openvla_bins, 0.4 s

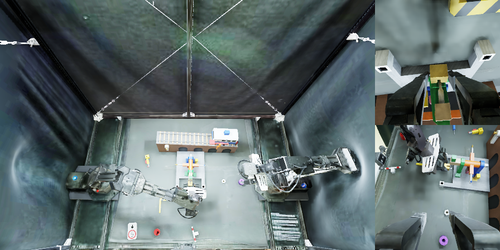R 240 234 936, -59 41 70, -11 -90 43, 30. L 15 328 1156, -5 -7 100, -100 -4 -5, 24. Camera 1228, 0 -44 -90

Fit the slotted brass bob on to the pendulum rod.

128 128 128 128 128 128 126 128 128 128 128 128 128 43
